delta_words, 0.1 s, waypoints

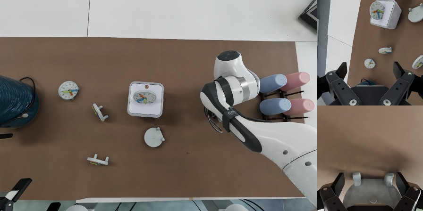R 329 757 64, 26 83 -49, 88 1 48, 87. L -219 316 -125, 5 75 66, 22 64 -74, 88. Camera 765, 1 99 14, 100 -1 0

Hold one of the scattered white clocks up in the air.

R right 6 up 1 near 1 tipaway 1 close 1 L left 1 tipaway 0
